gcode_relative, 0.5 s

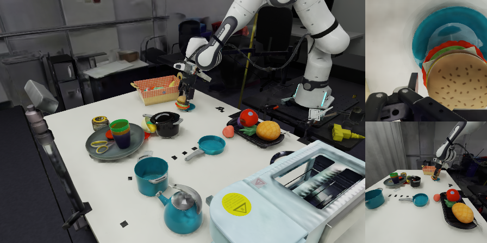R 521 -425 43, 24 -6 -97, 26 97 0, 88. Camera 1254 546 622, -52 -69 -50, -80 60 -1

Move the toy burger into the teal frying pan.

G91 G1 X-0.1 Y0.0 Z-0.4 A0.0 B0.0 C0.0 S87.8
